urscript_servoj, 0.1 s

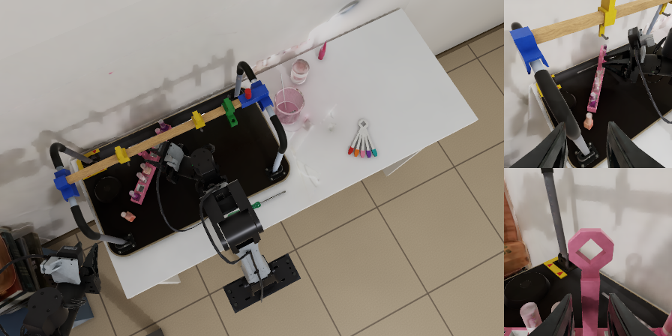R joints 0 114 40 65 -45 -6, 444 -129 115, 70 71 -10, 71 -70 1, 29. L joints -40 51 57 -34 -8 -4, 245 71 297, 76 -46 -46, -52 -85 0, 33. Camera 15 -224 1249, 23 -12 -97, -45 -89 0
servoj([0.0086, 1.9827, 0.7050, 1.1375, -0.7839, -0.1095]) # right
rq_move(180) # right
servoj([-0.7060, 0.8831, 0.9928, -0.5897, -0.1377, -0.0721]) # left
rq_move(168) # left

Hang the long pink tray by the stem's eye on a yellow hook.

servoj([0.0416, 2.0125, 0.7469, 1.1169, -0.7445, -0.1026]) # right
rq_move(182) # right
rq_move(166) # left
